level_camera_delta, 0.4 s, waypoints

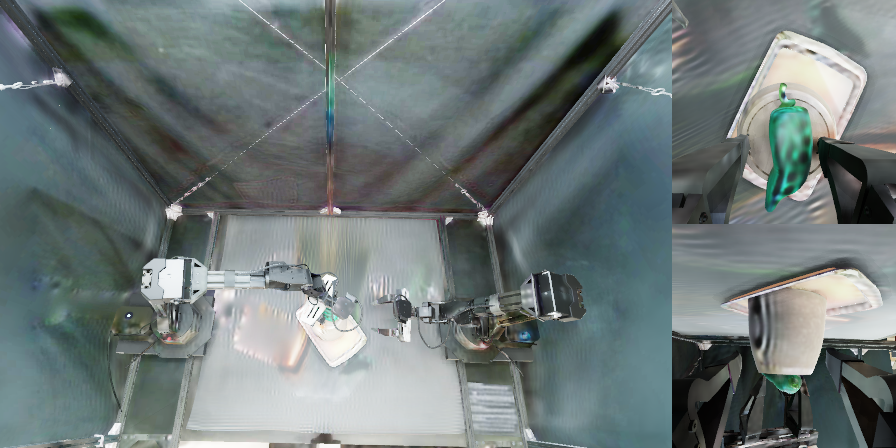R 138 1135 252, -88 48 4, -3 3 -100, 68. L -6 1111 259, 29 94 -16, -47 -1 -89, 54. Camera 1238, 2 89 45, 100 -2 0

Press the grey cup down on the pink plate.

R500500500 L474464502500501500501
